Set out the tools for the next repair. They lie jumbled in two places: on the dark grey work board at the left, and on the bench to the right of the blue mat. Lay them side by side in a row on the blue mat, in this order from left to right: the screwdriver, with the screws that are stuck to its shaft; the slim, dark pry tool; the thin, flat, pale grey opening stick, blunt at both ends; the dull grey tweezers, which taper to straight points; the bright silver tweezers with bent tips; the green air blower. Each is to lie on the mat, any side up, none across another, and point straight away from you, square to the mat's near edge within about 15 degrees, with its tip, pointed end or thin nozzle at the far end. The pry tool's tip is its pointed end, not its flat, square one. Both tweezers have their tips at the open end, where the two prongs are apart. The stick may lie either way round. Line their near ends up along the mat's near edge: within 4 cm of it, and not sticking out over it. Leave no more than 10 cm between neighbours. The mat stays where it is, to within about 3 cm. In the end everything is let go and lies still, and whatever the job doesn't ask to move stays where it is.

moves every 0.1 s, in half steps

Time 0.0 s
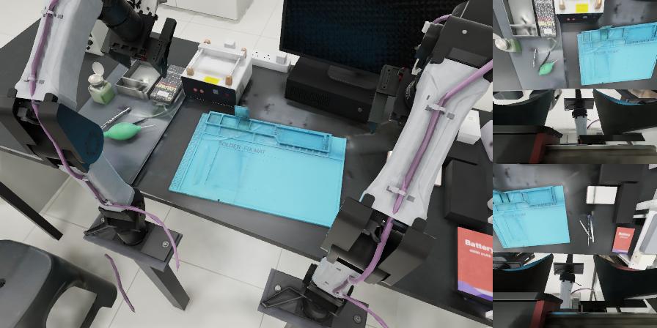C555 R571617348514588545594502467087 L445618396516588544594501465087

R510518492498500499495 L486520507497510503500
R521534483496500498495 L473540512492518507500
R537570481490496498487 L452572520486534511500
R547592479488492497489 L439592528485548515500
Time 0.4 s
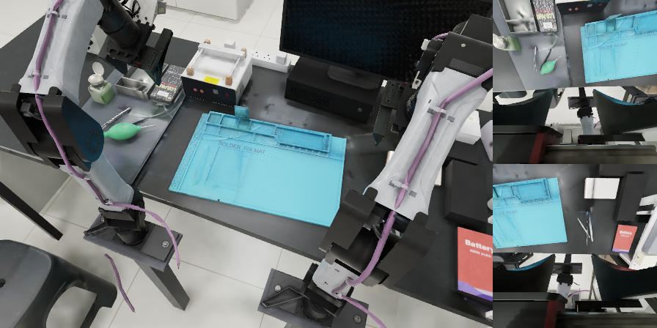C555 R576627346513591539594501466076 L439626397515592537591502459087

R545610472484488497484 L432610520482562520495
R541618463481486498489 L430616510484570521495
R529616454481484498485 L427614502487574525495
R526612448480484495490 L425612501489574526500
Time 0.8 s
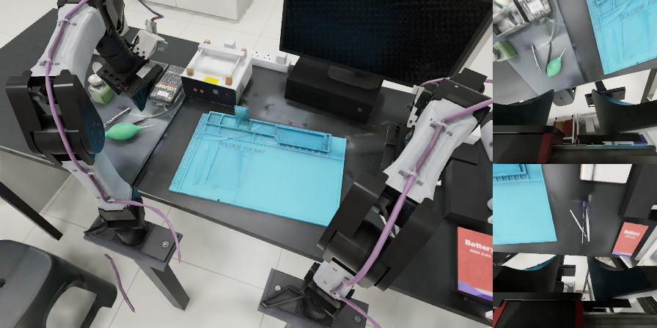C555 R581650341509596528596500471056 L427645398513597522575505434081

R539616463480484495485 L425606521490574526500
R556620479477486496490 L418604540491570529500
R571622497477486498486 L418598560495566531500
R576626501473486501491 L419594564495562531500
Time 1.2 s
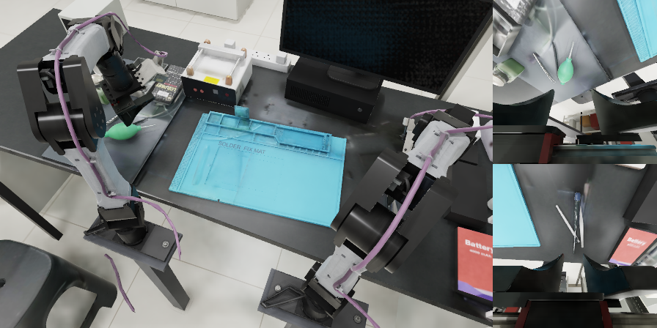C555 R590671339507598517597497477038 L415663406506599516550511414081

R566598503478488499490 L431574557496554524495
R558576502484490497494 L440560545495544522495
R540536503492492494500 L464534527498530514500
R529510504498496495500 L479516513499520508500
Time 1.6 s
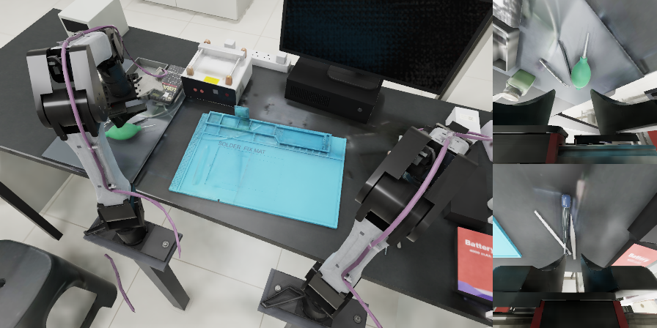C555 R596684338505600507598496483031 L407672413499599513531513406077

R522492505502498495500 L489504504498510504500
R521492507502500495500 L491502505499506502500
R520492509504500495500 L491502505
R520492509504500495500 L492502503
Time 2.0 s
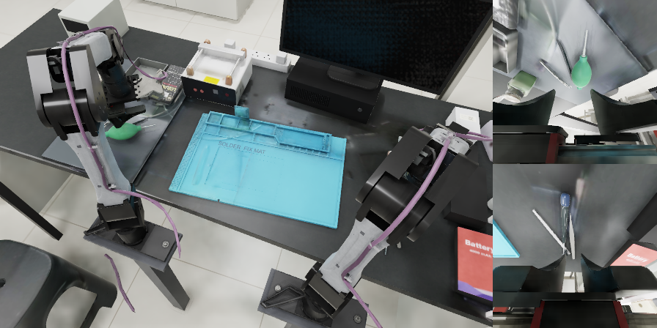C555 R597684338506600507599496484031 L407673413499599513528513405077

R517492510504500495500 L494502504
R512492508 L496500505
R506496505 L498498504
R503498503 L498498504
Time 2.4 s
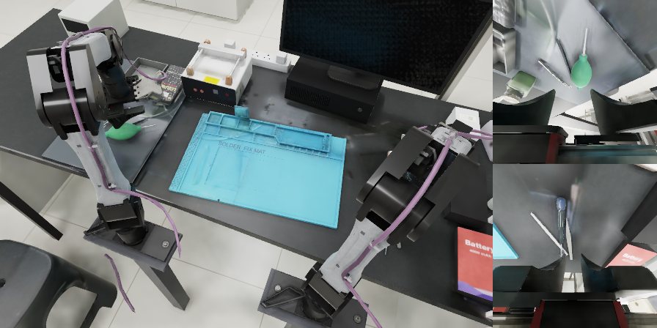C555 R598683339507599509598494484031 L406673413499599512527512404077

L500496504
L500496504
L500496504
L500496504
L500496504
L500496504
L500496504
L500496504
hold
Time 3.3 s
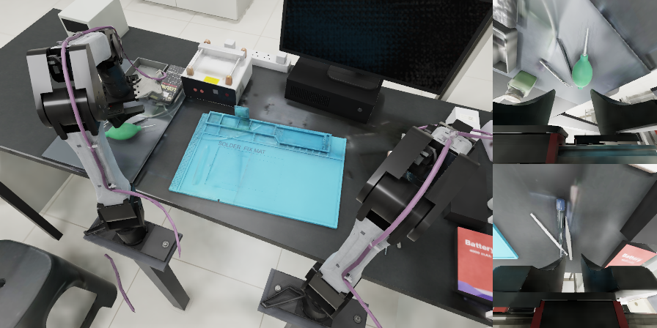C555 R599683339507599509598494484031 L406673413499599513527513405077

hold
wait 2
L506516496500504500500
L514530493499508502500
L515552481489508500495
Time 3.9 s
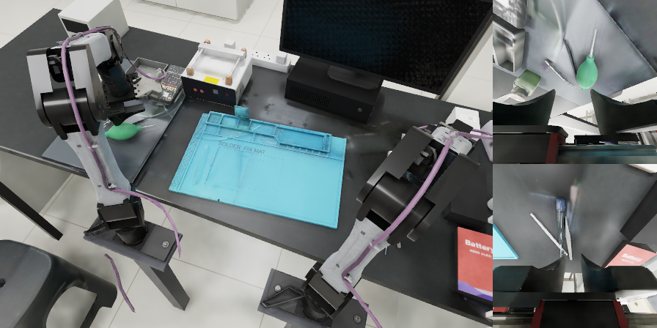C555 R599683339507599509598494484031 L406673416498599517527517405077

L515570463479508497495
L516576465475508497500
L516576465473506497500
L514560469477506496500
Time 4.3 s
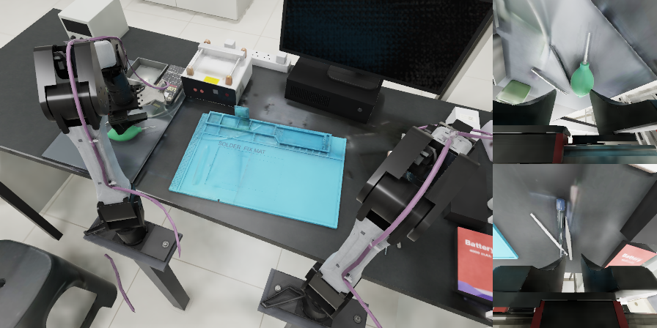C555 R599683339507599509598494484031 L406682413499600508526508404072

L514554469480506495500
L514546473482504496500
L514538478486504496500
L514530484491504496500
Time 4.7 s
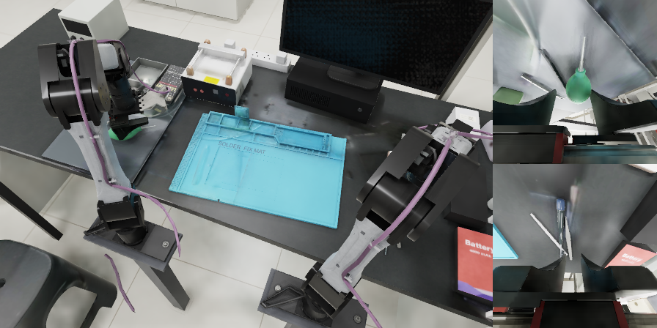C555 R599683339507599509598494484031 L406686411499600502526502403072

L514520484495504498500
L514516484495504498484
L514516482495504498484
L512512488495504496491
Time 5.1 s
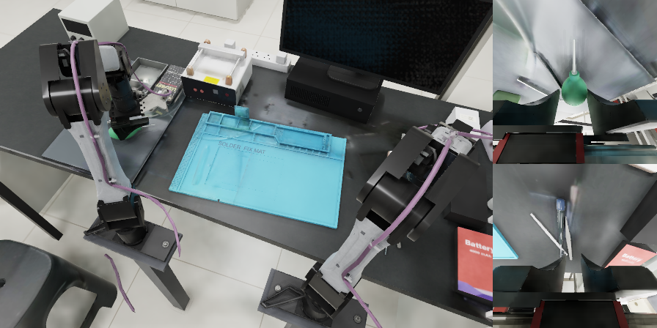C555 R599683339507599509598494484031 L407687410499600501525501403057

L510508493
L507504494
L506504496
R501514494496498505500 L503502497498502499479
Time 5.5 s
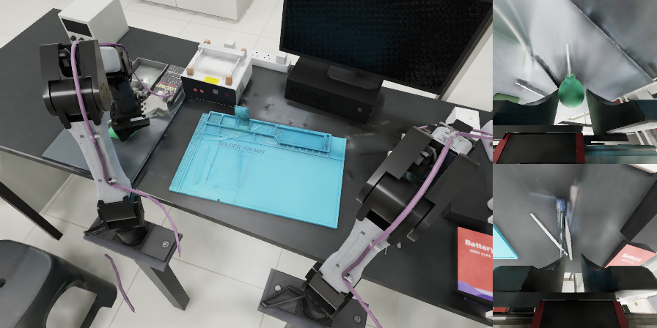C555 R599683339507599509598494484031 L408688410500600500524500403053

R501528487492496507500 L503500499498500499479
R497542481488496512500 L501500498500500500460
R492548479487496514500 L501500498500500500460
R490542483488498512500 L500480504506500501460
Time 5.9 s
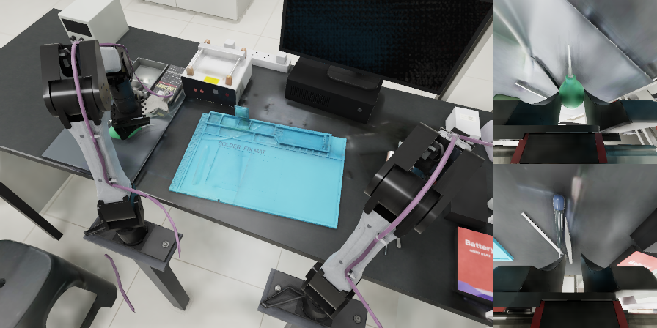C555 R598690337501600503599499485031 L408688410500600500524500403043

R489534484489498510500 L500458511514500502460
R490528487491498509500 L496428529526500505490
R490526487492498507500 L492400547537500506490
R492524488492498507500 L491404549534500507490
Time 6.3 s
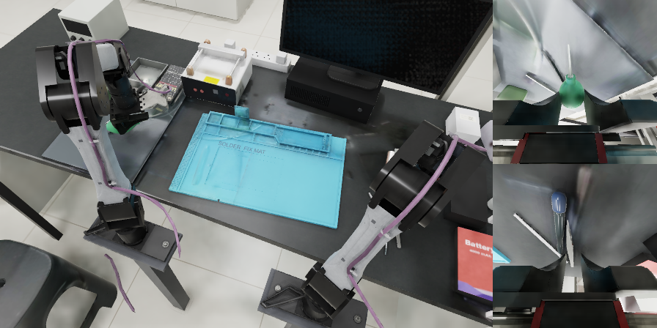C555 R597694336497600499599503485030 L408682412499600508523508403043

R492524488492500507500 L490416546531500505490
R490524487494500508500 L493438534523500504490
R490522487495500506500 L495452526518500504490
R490522487495500506500 L494456524516500503490
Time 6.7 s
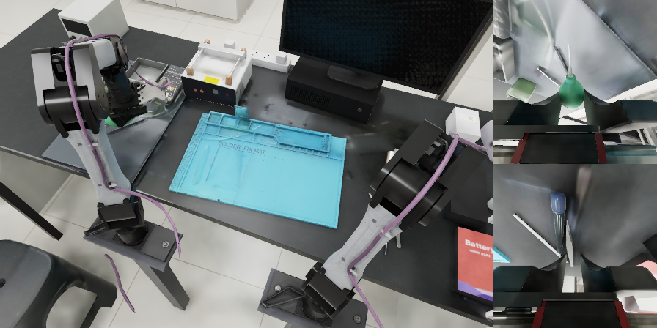C555 R597694336497600498599503485030 L407678414499599513523513404042

R490524487495500506500 L494458524514500502490
R490522487495500506500 L494458524516498503490
R490522487495500506500 L494456524515498505490
R490522487495500506500 L494462519512498503490
R490524487495500506500 L494476513508498501490
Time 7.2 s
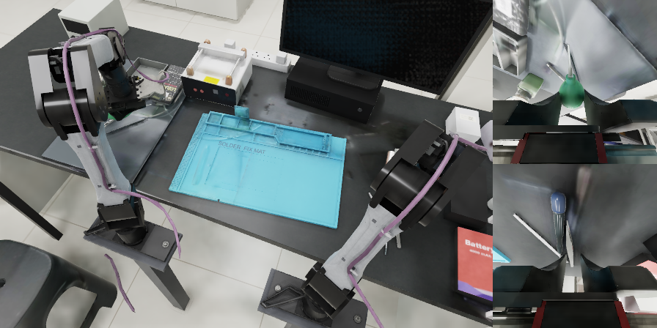C555 R597694336497600498599503485030 L407673417498598519523519405042

R490524487495500506500 L497492503
R490522487495500506500 L497502497
R490522487495500506500 L497502497
R490522487495500506500 L497502497
R490522487495500506500 L497502497
R490522487495500506500 L497502497
R490522487495500506500 L499502497
R490522487495500506500
R490524487495500506500
R495512491497500501487 L525508478496494500490
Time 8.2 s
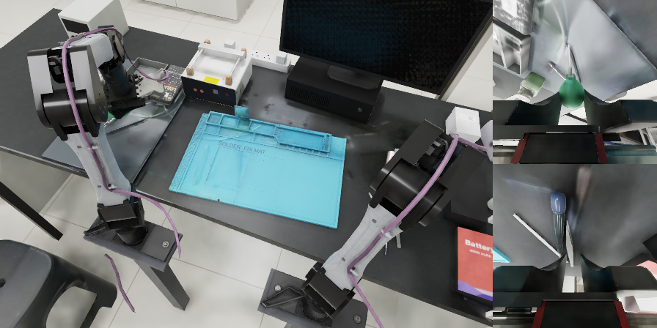C555 R598694336497600498599503485027 L407672417498598520523520405042

R498500495501500498487 L551512459491488500490
R494500495502500501476 L593512439487478499490
R490502493500498504482 L621508430487470499490
R487502494500498504492 L634508426489462500490
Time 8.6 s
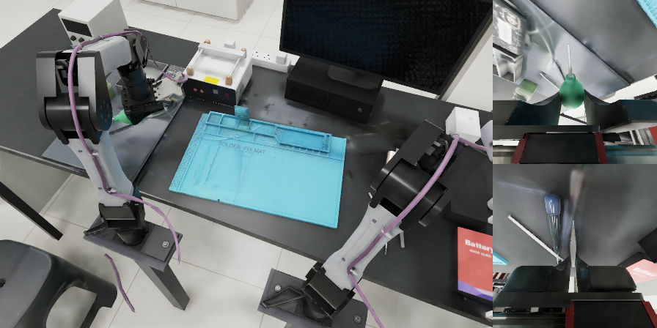C555 R599694336499600498599501485009 L423672410498599515529515405042

R487502494500498504492 L635508423491454500490
R494482499507500499492 L636512427491450500490
R500460504512500492492 L640514433491446500490
R508438512517500486492 L640512433493446501490
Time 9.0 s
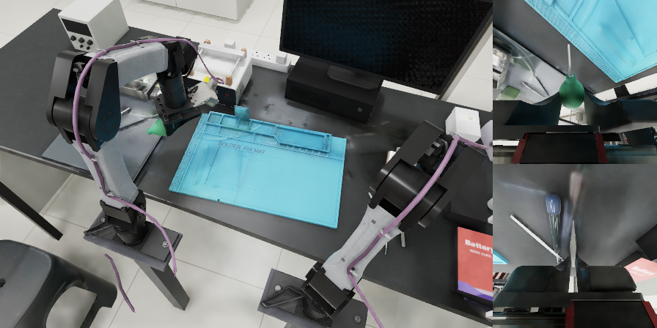C555 R599692337501600500599499485009 L448672399497600509544510411042

R516422518522500481492 L642512437494446499490
R514432517520500485492 L644512438496444500490
R512446516516500488492 L647512437496444500490
R508464512512500492492 L649514436495446498490
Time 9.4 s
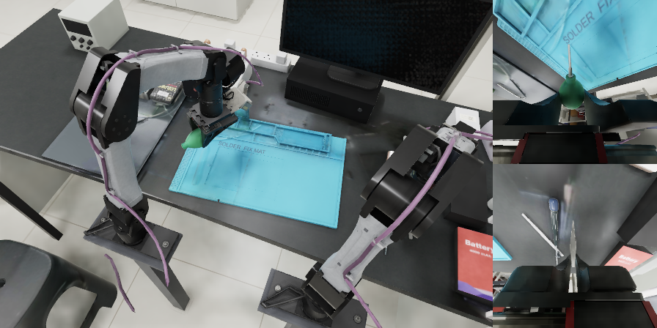C555 R601684339508599507599493485009 L472671388496600506561507421042

R507472510509500495492 L649516436495446498490
R505476509509500495492 L648516433495446498490
R505476509509500495492 L652518430495448496490
R503476508508500497492 L655518429494448495490
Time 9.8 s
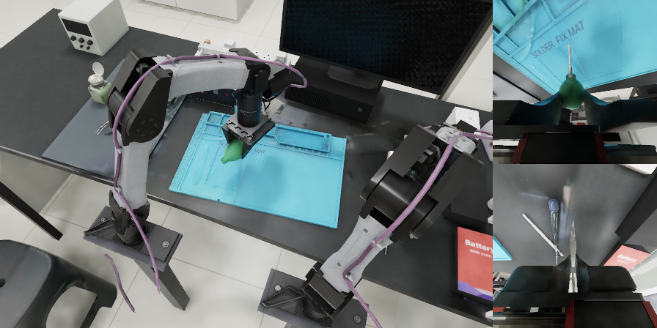C555 R602684339509599508599493485009 L497672378497600505576505435042

R503476508508500497492 L654520431494448495490
R504480506506500496492 L652524430494450495490
R503488503 L652526430493450497490
R500496500 L646538428493452497490
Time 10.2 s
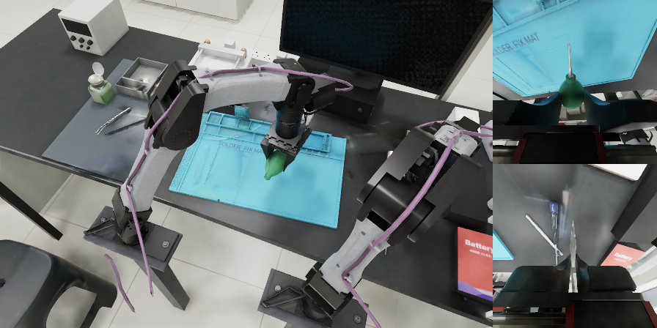C555 R602681340510599511598491485009 L523672367501600503588501452042

L645552431495454496490
L620574438496458500490
L599588446494464504490
L557594462492472512490
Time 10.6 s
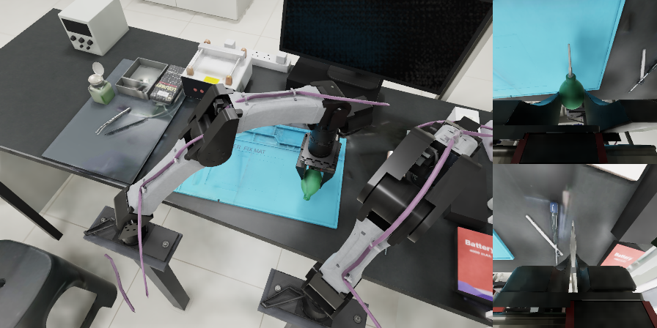C555 R602681340510599511598491485009 L543680358504600502595497468042

L527592475493480516490
L506576483495488515490
L501560487497494512490
L499542488498498510490
